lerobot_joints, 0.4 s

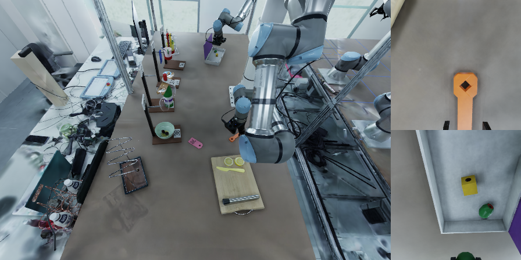R joints 29 -116 133 -107 104 -14, 195 -657 145, -23 -60 -77, 94 -34 -1, 24. L joints -5 -93 -126 77 100 53, 117 420 58, -13 -11 -99, 64 -77 0, 41. Camera 403 1107 996, 1 -59 -80, -100 -4 2
{"right_j1.pos": 28.9, "right_j2.pos": -115.9, "right_j3.pos": 132.6, "right_j4.pos": -107.4, "right_j5.pos": 104.4, "right_j6.pos": -13.6, "right_grip.pos": 28, "left_j1.pos": -5.1, "left_j2.pos": -93.1, "left_j3.pos": -126.0, "left_j4.pos": 77.2, "left_j5.pos": 100.4, "left_j6.pos": 53.2, "left_grip.pos": 47}

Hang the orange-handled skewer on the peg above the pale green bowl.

{"right_j1.pos": 28.9, "right_j2.pos": -115.9, "right_j3.pos": 132.6, "right_j4.pos": -107.4, "right_j5.pos": 104.4, "right_j6.pos": -13.6, "right_grip.pos": 1, "left_j1.pos": -4.9, "left_j2.pos": -93.9, "left_j3.pos": -120.6, "left_j4.pos": 72.5, "left_j5.pos": 100.3, "left_j6.pos": 53.1, "left_grip.pos": 47}
